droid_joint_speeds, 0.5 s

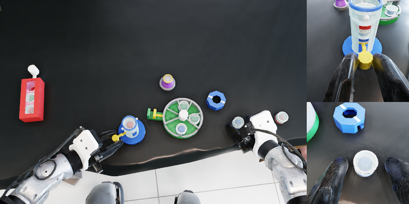R joints -11 -54 28 17 42 7 20, 312 -213 19, 70 40 -60, 48 -88 -2, 43. L joints 5 46 -30 -1 -27 -7 -21, 236 101 41, 60 -68 -42, -74 -67 1, 16. Camera 91 -8 723, 35 3 -94, 9 -100 0

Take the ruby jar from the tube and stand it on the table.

[0.09, -0.25, -0.06, -0.52, 0.16, 0.26, -0.12, 0.37, 0.05, 0.17, 0.07, -0.33, -0.13, 0.19, 0.07, 1.00]
